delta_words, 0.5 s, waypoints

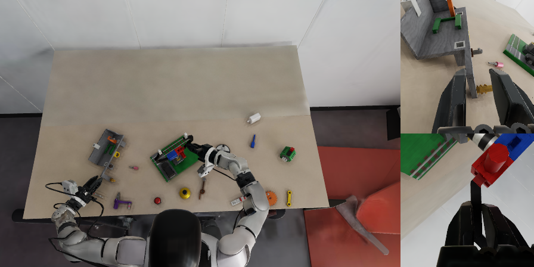R -34 985 355, -79 35 50, -58 -70 -42, 10. L -387 1032 235, 50 24 83, 82 -45 -36, 22. Camera 1092, 1 92 38, 100 -1 0

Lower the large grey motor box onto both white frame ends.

R right 0 tipaway 0 close 10 L left 3 down 8 away 8 tipnear 7 tipright 7 close 1
